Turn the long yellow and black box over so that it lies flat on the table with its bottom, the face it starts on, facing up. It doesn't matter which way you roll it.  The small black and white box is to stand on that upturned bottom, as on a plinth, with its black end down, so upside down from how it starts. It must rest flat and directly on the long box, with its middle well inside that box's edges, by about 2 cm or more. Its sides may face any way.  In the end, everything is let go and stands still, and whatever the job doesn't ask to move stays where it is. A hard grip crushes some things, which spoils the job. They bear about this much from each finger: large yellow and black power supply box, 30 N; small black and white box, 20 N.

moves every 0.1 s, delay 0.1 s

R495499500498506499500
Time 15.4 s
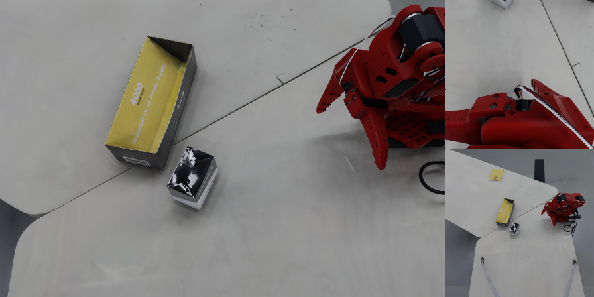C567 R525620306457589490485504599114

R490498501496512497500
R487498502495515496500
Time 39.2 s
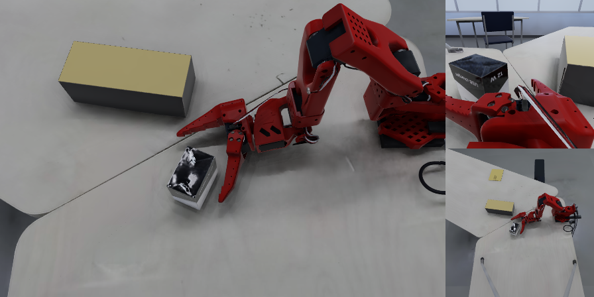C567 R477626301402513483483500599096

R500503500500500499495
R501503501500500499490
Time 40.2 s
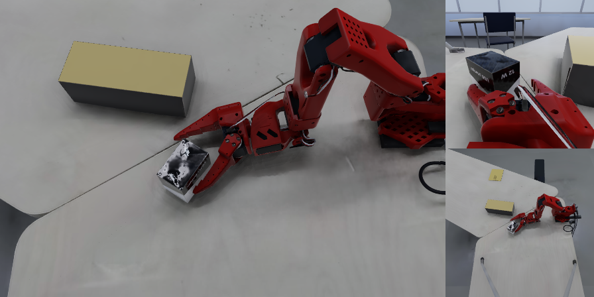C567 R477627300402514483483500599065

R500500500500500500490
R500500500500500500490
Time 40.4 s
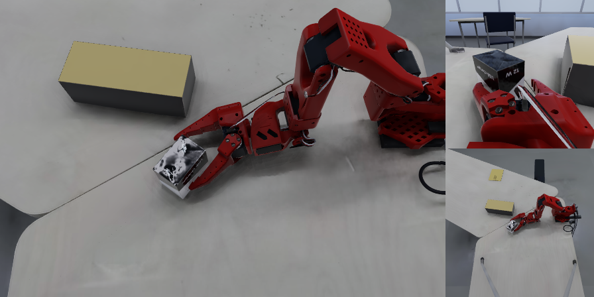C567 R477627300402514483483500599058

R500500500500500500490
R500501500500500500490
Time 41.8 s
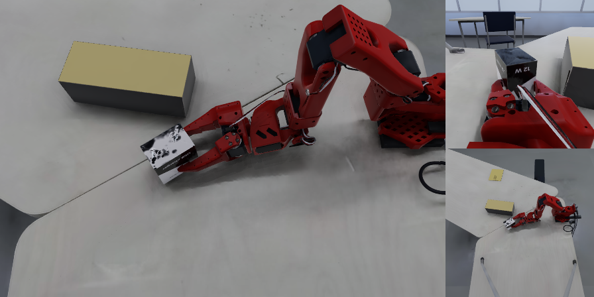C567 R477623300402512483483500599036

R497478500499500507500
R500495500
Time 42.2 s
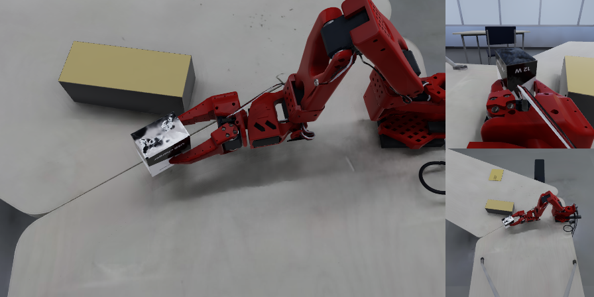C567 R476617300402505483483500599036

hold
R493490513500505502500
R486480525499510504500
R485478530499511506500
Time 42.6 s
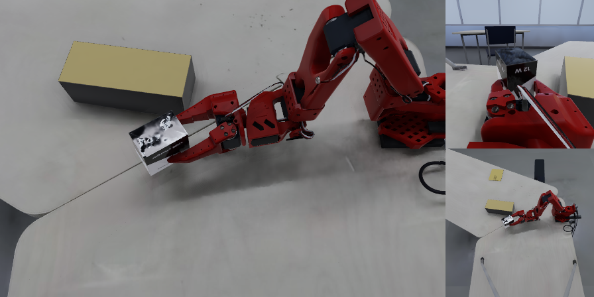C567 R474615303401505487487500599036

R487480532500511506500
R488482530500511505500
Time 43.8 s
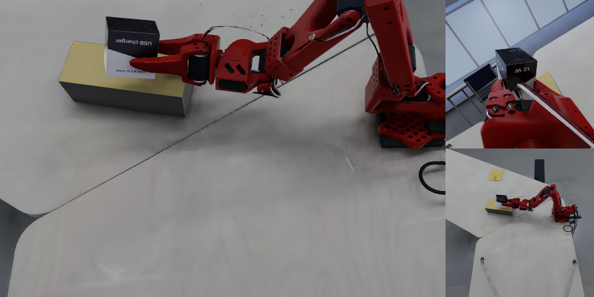C567 R467604324401494512505567574036

R500498502451496508500
R500498500451495508500
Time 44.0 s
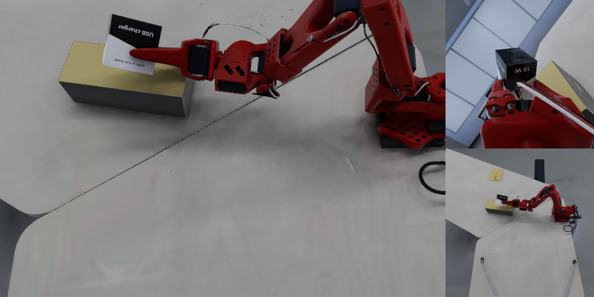C567 R467604325401494512500590544036

R499498501450495507500
R499497501451495507500
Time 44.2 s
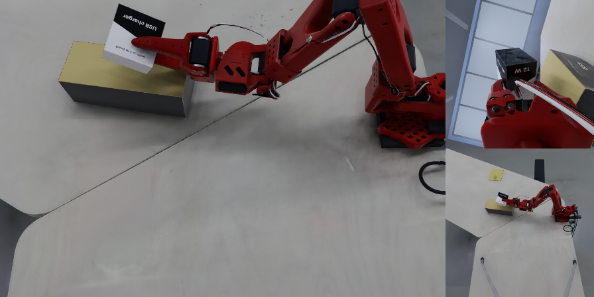C567 R468604326401494512494600506036

R499497501451495507500
R500498501450495507500
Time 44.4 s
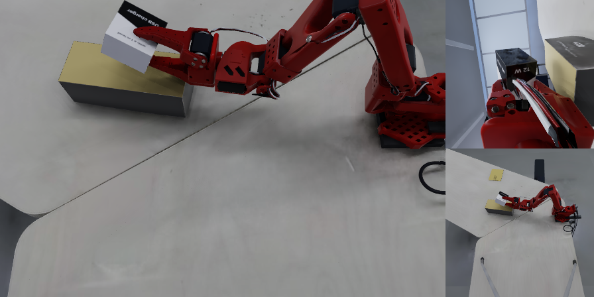C567 R468604326401494512490594468036

R500499500451495507500
R499499499451494506500
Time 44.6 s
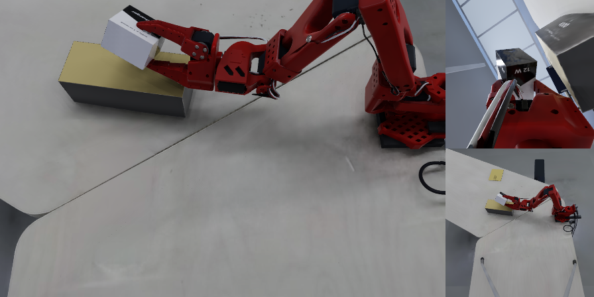C567 R468604327401494512487575435036

R499498498451495506500
R499499498451495505500
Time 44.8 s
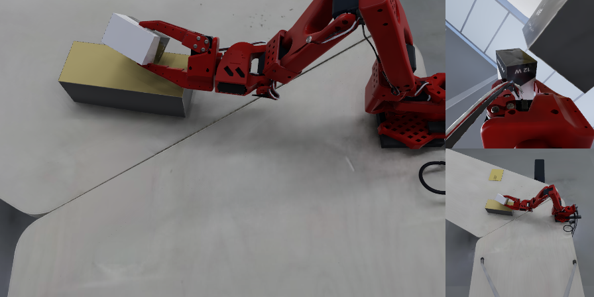C567 R468605327401493511487544411036

R500496499450495506500
R500502499473497506500
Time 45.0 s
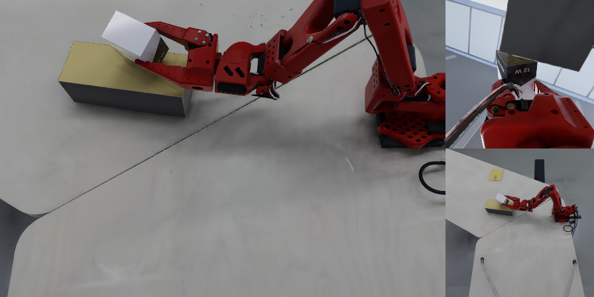C567 R467604327401492511489506401036

R500508499495499505500
R500511499500500503500
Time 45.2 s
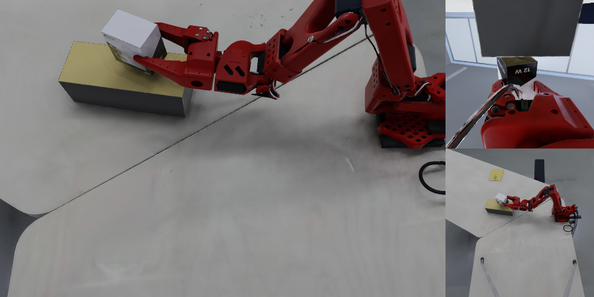C567 R468606327401491511489500401036

R499504499500500504500
R499504499
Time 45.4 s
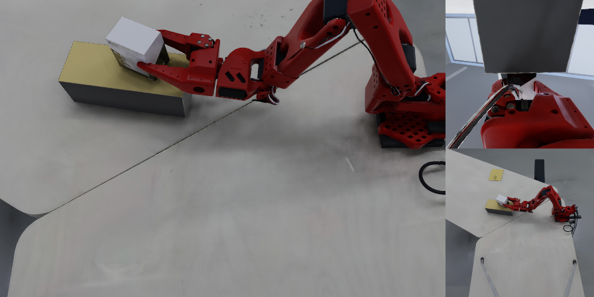C567 R468607327401489511489500401036

R499505499
R499504499
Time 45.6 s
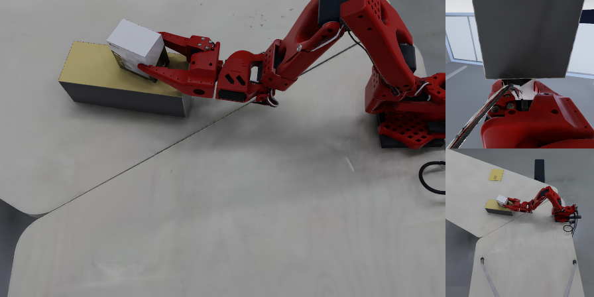C567 R467608327401487511489500401036

R500504499
R500504499
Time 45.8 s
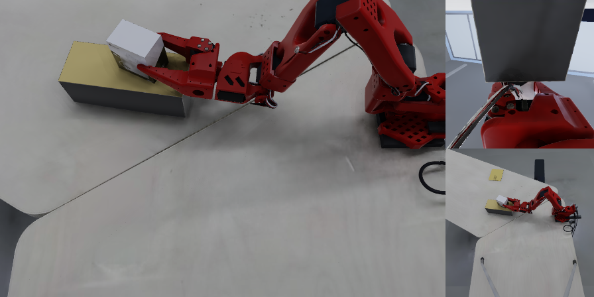C567 R467608327402486511489500401035

R500503498500499500517
R500502497500499500517
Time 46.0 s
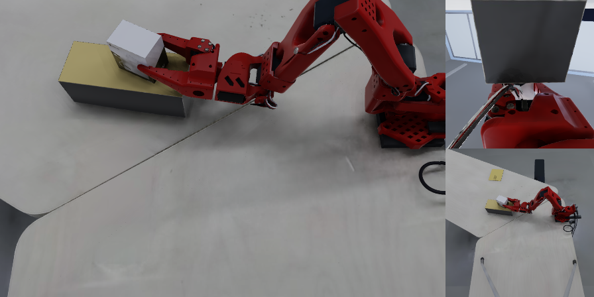C567 R467609327401487511489500401040

R500502498500499500512
hold
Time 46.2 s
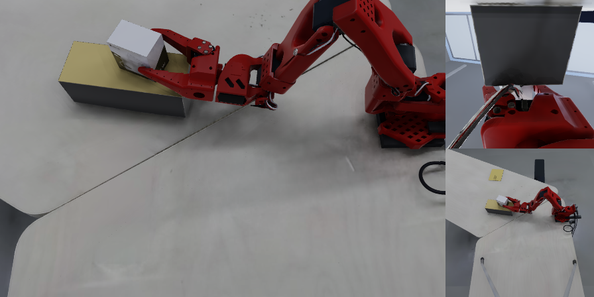C567 R467609326401487510490500401051

hold
hold
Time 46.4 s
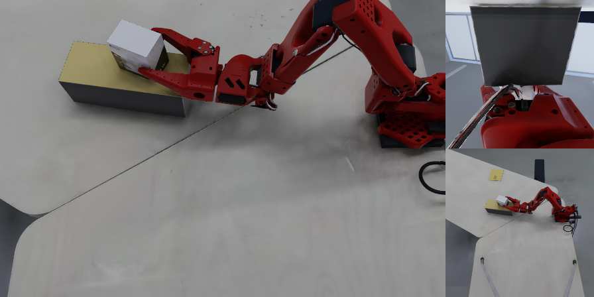C567 R467610326401487510490500401052

hold
hold
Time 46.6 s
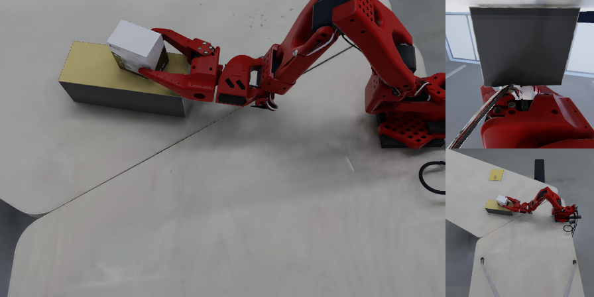C567 R467610326401487510490500401052

hold
hold
R502498497500499499522
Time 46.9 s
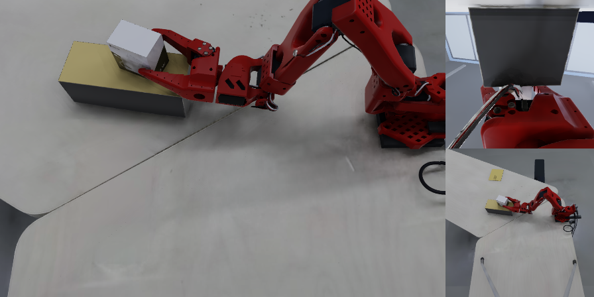C567 R467610326401487510490500401052

R505496494500498498522
R516494493499498493514
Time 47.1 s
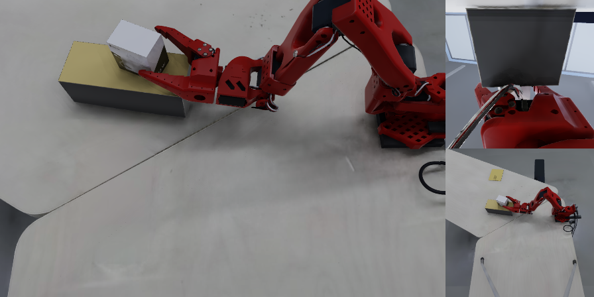C567 R468609325401488509491500400071

R523491494499499489500
R518495497500499491500
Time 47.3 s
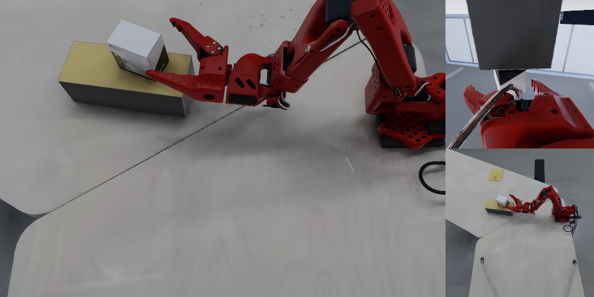C567 R473606323400494507492500400073

R515497499500500493500
R514496499500500493500
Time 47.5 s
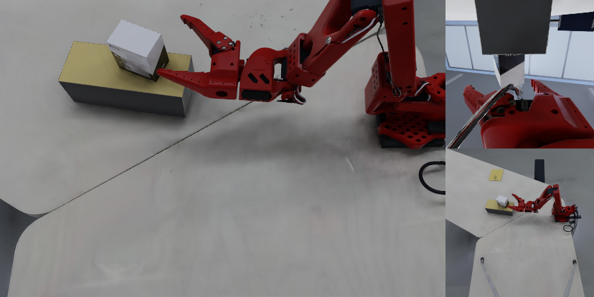C567 R476606323400498507493500400073

R513495499499500494500
R511497499499500495500
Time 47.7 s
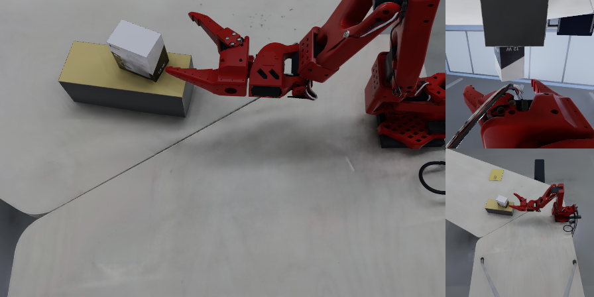C567 R478604323400502507493501400073

R509499499500500495500
R508499499500500496500
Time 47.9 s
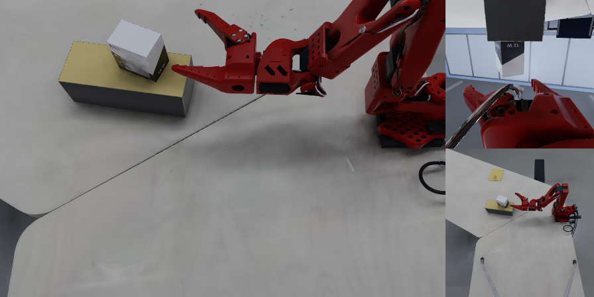C567 R480603323400505507493501400073

R507499500500500496500
R507499500500500496500
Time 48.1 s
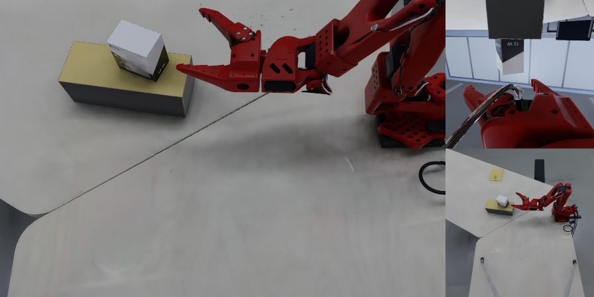C567 R481603323401507507493501400073

R508499500500500496500
R505500500
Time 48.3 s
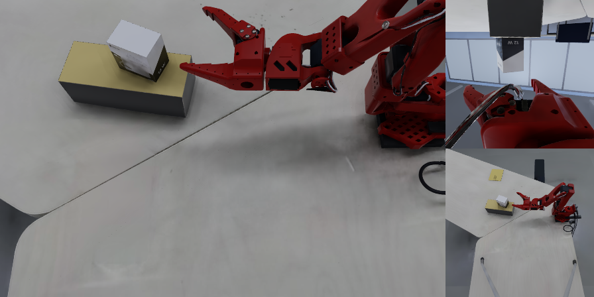C567 R483602322401509508492501400073

R502501500
R502502500
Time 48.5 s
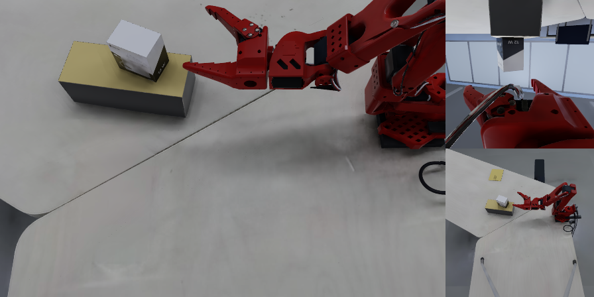C567 R483602322401510508492501400073

R502502500
hold
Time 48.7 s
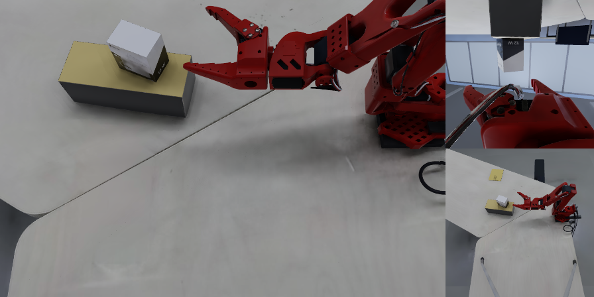C567 R483602322401510508492501400073

hold
hold
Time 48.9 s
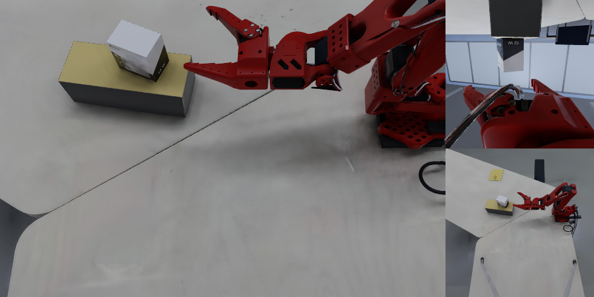C567 R483602322401510508492501400073

hold
hold
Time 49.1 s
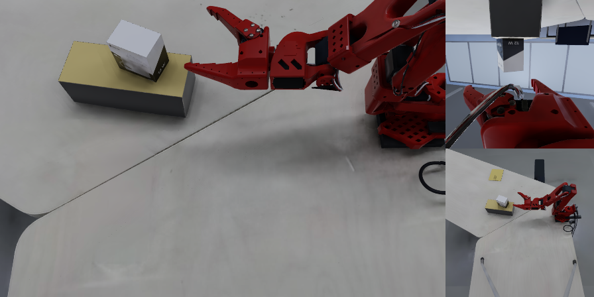C567 R483602322401510508492501400073

hold
hold
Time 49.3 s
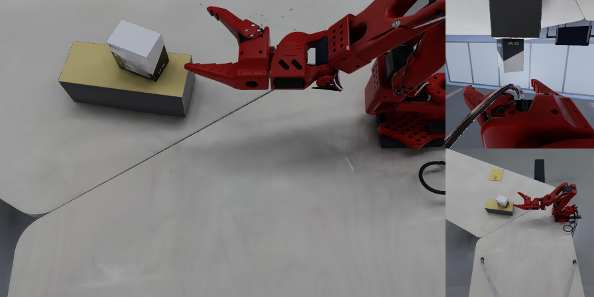C567 R483603322401510508492501400073

hold
hold
